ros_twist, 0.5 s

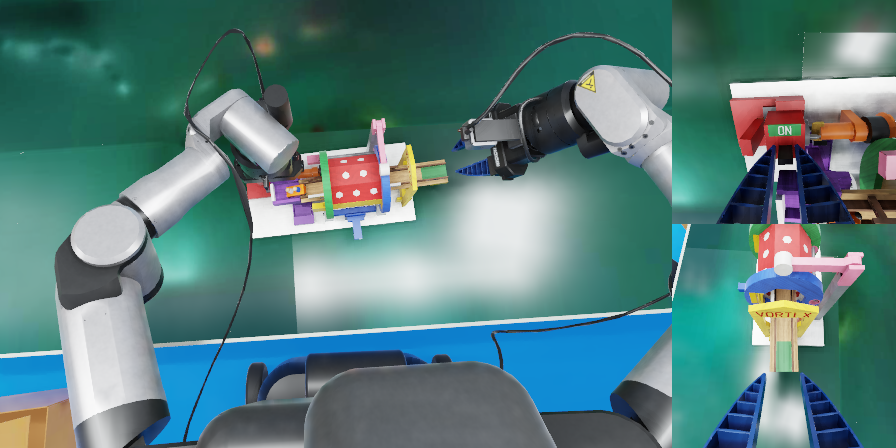R 420 -217 190, -3 55 -84, 100 7 0, 34. L 437 126 79, 0 0 -100, 5 -100 0, 19. Camera 184 21 1071, 15 -1 -99, -6 -100 0

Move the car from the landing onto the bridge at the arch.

right_twist: {linear: {x: 0.000, y: 0.000, z: 0.000}, angular: {x: 0.00, y: 0.00, z: 0.00}}
right_gripper: {position: 0.035}
left_twist: {linear: {x: 0.001, y: -0.004, z: 0.000}, angular: {x: 0.00, y: 0.00, z: 0.00}}
left_gripper: {position: 0.023}
